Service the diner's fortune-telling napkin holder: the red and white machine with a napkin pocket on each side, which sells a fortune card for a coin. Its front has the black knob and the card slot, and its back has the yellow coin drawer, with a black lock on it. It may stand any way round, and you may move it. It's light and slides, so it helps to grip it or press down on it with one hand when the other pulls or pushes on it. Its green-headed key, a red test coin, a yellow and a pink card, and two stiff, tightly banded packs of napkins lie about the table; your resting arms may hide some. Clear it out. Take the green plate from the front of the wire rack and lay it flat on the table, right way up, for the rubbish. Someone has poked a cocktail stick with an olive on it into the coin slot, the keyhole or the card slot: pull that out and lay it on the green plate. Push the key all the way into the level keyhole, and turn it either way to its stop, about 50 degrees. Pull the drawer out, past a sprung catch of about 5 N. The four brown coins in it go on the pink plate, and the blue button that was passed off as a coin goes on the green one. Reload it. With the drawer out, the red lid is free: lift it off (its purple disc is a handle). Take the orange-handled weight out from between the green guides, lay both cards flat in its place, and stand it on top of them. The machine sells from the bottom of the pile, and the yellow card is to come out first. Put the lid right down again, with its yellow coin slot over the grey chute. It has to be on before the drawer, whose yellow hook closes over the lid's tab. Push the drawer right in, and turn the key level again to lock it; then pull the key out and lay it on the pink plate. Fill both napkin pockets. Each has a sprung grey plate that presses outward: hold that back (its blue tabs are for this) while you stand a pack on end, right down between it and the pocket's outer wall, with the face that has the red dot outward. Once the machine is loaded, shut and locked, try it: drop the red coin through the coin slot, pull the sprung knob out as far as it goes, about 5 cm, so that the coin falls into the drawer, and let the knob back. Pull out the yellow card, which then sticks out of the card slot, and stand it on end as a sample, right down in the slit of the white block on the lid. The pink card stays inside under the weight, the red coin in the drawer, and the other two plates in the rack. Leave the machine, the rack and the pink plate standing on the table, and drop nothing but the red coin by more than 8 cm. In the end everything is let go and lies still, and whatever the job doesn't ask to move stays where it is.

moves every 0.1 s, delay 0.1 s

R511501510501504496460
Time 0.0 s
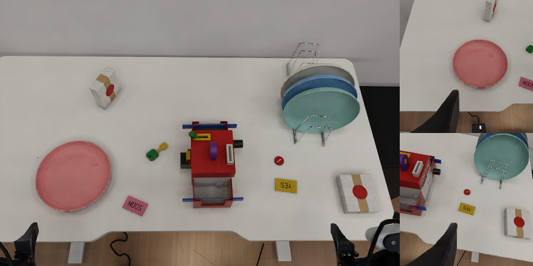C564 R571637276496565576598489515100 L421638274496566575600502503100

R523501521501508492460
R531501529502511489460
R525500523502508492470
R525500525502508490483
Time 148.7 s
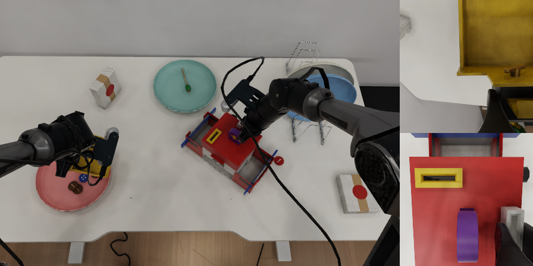C564 R533682342482597516563499578015 L428677327462588527484522404034

L546492502508488482490
L541492503507490484490
L543494501506489483490
L546496498506487483490
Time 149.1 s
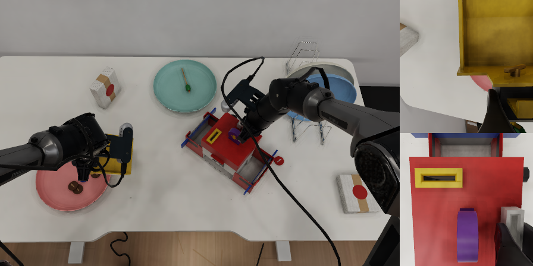C564 R533682342482597516563499578015 L440677325471592526500528404034

L541496500506488484490
L543499497505488484490
L545502494504487483490
L544503495503488484490
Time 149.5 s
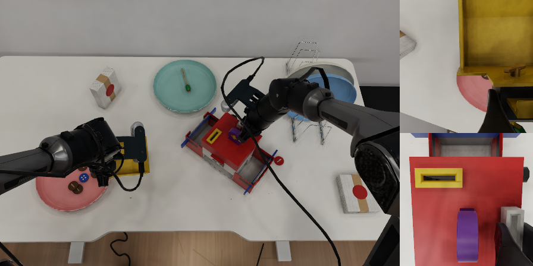C564 R533682342482597516563499578015 L450677321477594525517529406034

L545505493502488483490
L548507492502487482490
L547507493502488483490
L548508491501487483490
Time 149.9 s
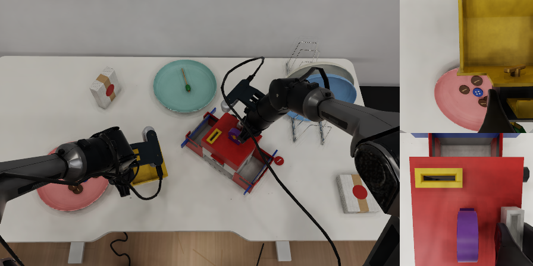C564 R533682342482597516563499578015 L460681315484597521533525409034

L549509489501487482490
L549509489501487482490
L550509488500486482490
L549511486499486482490
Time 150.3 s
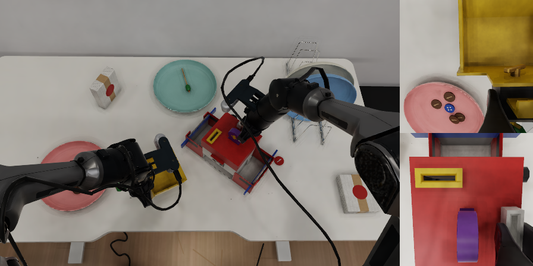C564 R533682342482597516563499578015 L471685309492598517548519414034

L547510487500487482490
L549509487500486482490
L548509486500486482490
L544509487499487484490
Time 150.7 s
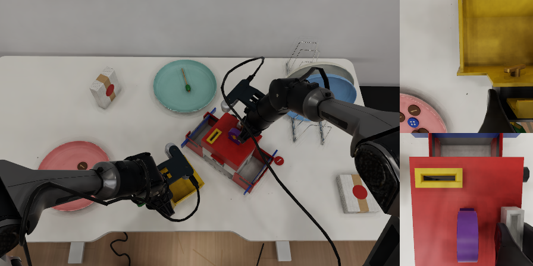C564 R533682342482597516563499578015 L482690303501599514562510422034

L536505492500491486490
L530505499501494488490
L527506504501496490490
L523504506502497491490
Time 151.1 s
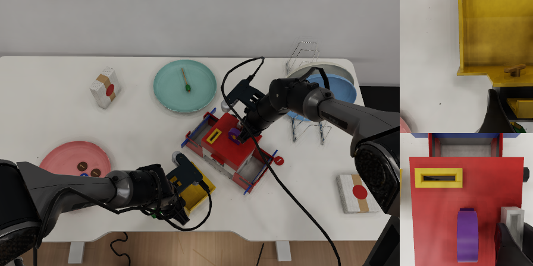C564 R533682342482597516563499578015 L487694300506599513568505427034

L523503509502498492490
L524501512503498491490
L524501514503499491490
L522498513503499491490
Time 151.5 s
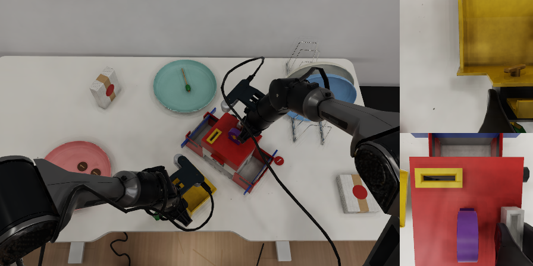C564 R533682342482597516563499578015 L488697300506599511569505428034

L521498514504499492490
L521499514504499492490
L521500515504499492490
L521500515503499491490
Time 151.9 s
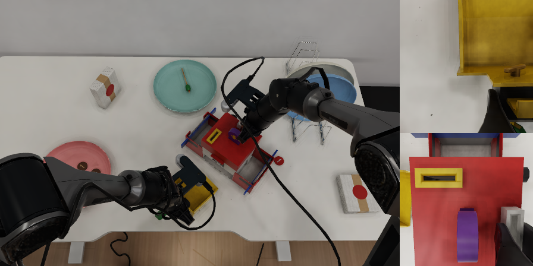C564 R533682342482597516563499578015 L489700300506599511569504428034

L520497514503499491490
L519496512503499492490
L517495510503499493490
L516495510503499493490
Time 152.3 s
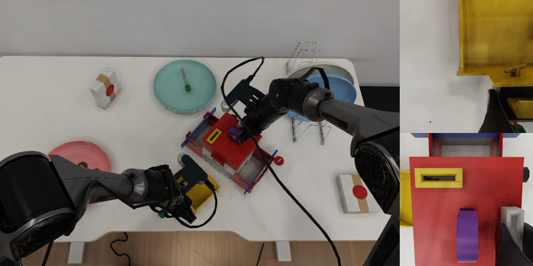C564 R533682342482597516563499578015 L490700302507599512570504428034

L515495510503500493490
L515495510503499493490
L514495508503499494490
L510495506502499496490
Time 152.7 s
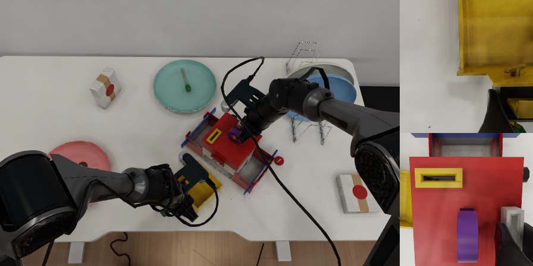C564 R533682342482597516563499578015 L493700303511598514570502429034

L506497503
L502498501
hold
hold
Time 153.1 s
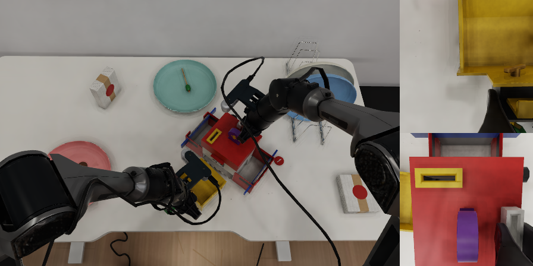C564 R533682342482597516563499578015 L494700304512598514570502429034

hold
L503501501
L506502502501501500490
L507503502
L506503503
L506503504
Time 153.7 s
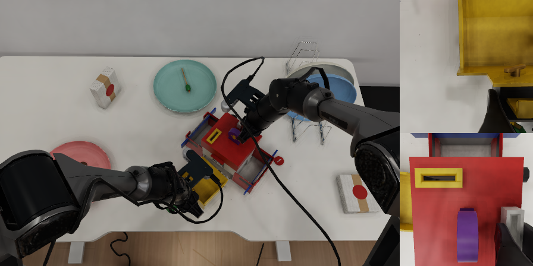C564 R533682342482597516563499578015 L495700305513598515571502430034

L505502504
L503502505
L501502506
L499502504
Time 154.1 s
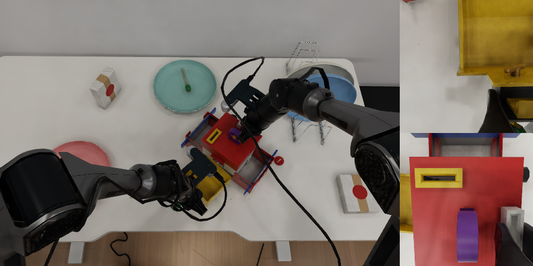C564 R533682342482597516563499578015 L498700307514598516571502429034

L496502504
L493502505
L493502504
L498501501499498502490
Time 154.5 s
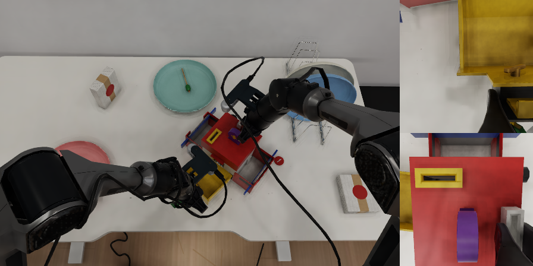C564 R533682342482597516563499578015 L498700309514598516570502429034

L502501498499496502490
L505501497499494501490
L505501496499493501490
L506501496499494502490
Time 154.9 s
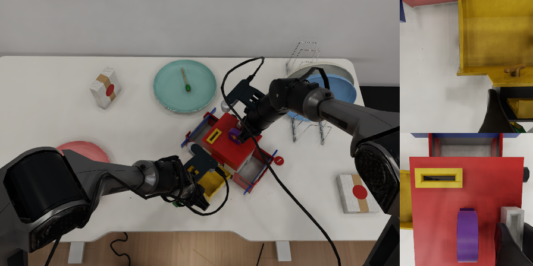C564 R533682342482597516563499578015 L499700309513598516574501433034

L505501496499495502490
L504500499499497502490
L504499500
L503499501
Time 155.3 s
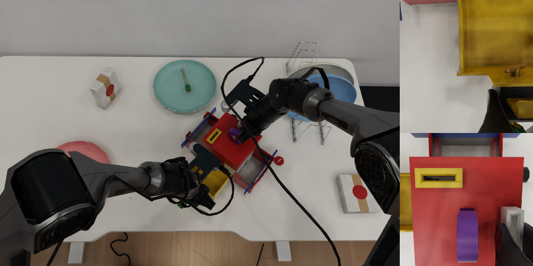C564 R533682342482597516563499578015 L501700309512598517578501437034

L504498502
L505498503
L504498503
L505498504
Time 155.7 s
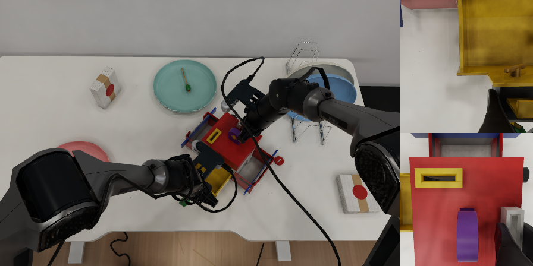C564 R533682342482597516563499578015 L503700310511598516578501438034

L505498505
L505498506
L505498506
L505498507
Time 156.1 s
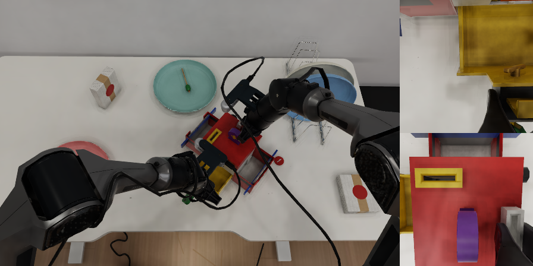C564 R533682342482597516563499578015 L504700311511598516578502438034

L505498506
L505499507
L505499507
L504499506
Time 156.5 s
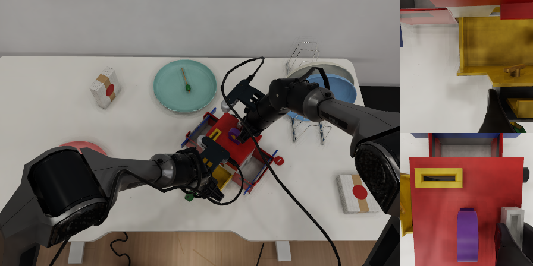C564 R533682342482597516563499578015 L506700314511598516578502438034

L504499506
L505499506
L504499506
L502499504
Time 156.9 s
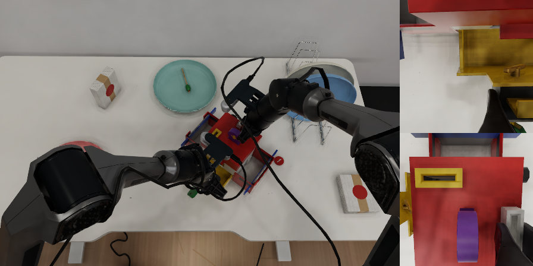C564 R533682342482597516563499578015 L507700316511598517578502438034

hold
hold
hold
hold
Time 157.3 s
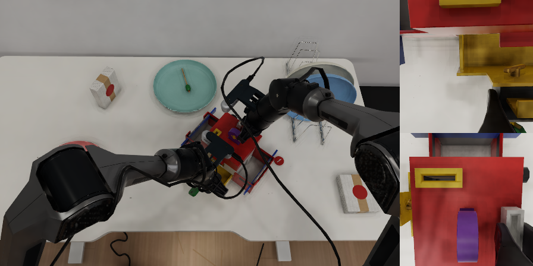C564 R533682342482597516563499578015 L508700316511598516578502438034

hold
hold
hold
hold
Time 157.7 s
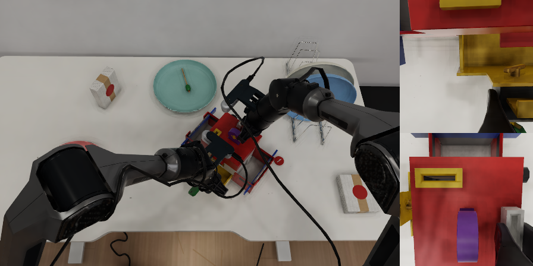C564 R533682342482597516563499578015 L508700316511598516578502437034

L500500500501499500517
L500500500501499500517
L500500499500499500513
L500501498
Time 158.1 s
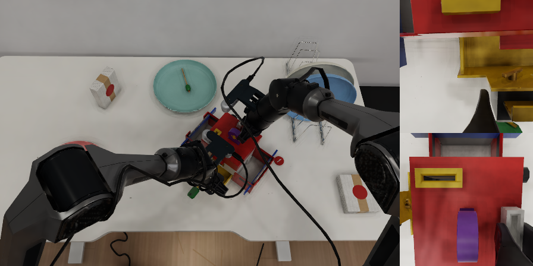C564 R533682342482597516563499578015 L508699317511598517578502437050

L500501498
L499501498
L499501498
L499501498
L499501499
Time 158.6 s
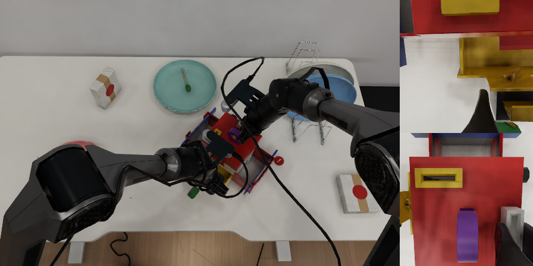C564 R533682342482597516563499578015 L508699317511598517578502437050

L493487491
L488473483
L484473482496500497500
L482481485493500493500
